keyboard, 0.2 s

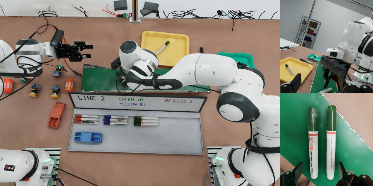R -22 999 437, 2 100 -1, 69 0 72, 74. L -232 834 536, 100 0 1, 1 -34 -94, 76. Camera 1092, 3 94 34, 100 -3 0

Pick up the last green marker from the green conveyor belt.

R> d1 r1 w1
